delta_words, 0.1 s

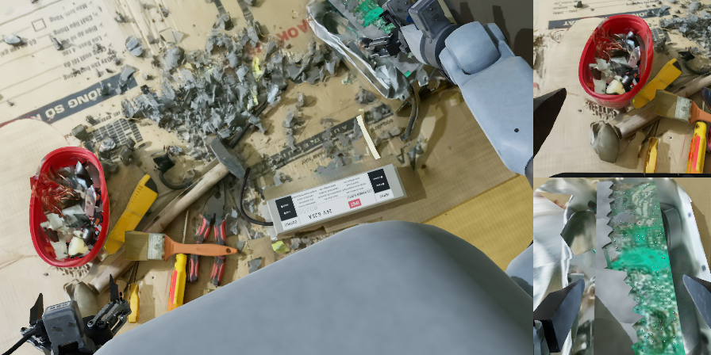R 212 1149 619, -36 74 56, 75 -13 65, 82. L -278 976 107, -23 59 78, 96 1 27, 101. Camera 1189, 0 96 27, 100 0 0

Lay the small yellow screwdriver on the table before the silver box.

R left 1 up 23 near 3 close 1 L right 7 down 20 near 6 tipnear 3 cw 2 tipright 1 close 41
